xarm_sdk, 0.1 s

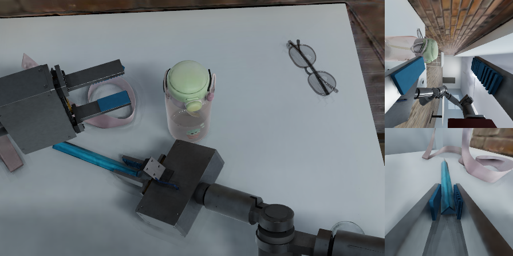R 424 122 16, 47 78 -42, 86 -51 1, 19. L 471 111 224, 31 -95 0, 1 0 100, 74. Camera 81 23 870, 44 -2 -90, -6 -100 0
right.set_servo_cartesian([423.7, 122.0, 16.2, 178.7, -65.4, 60.5])
right.set_gripper_position(221)
left.set_servo_cartesian([471.3, 111.1, 224.1, 90.3, 0.6, 18.0])
left.set_gripper_position(850)

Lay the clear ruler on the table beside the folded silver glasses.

right.set_servo_cartesian([419.2, 113.5, 33.4, 178.6, -65.3, 60.7])
right.set_gripper_position(0)
left.set_servo_cartesian([473.3, 102.9, 212.9, 90.2, 0.3, 18.4])
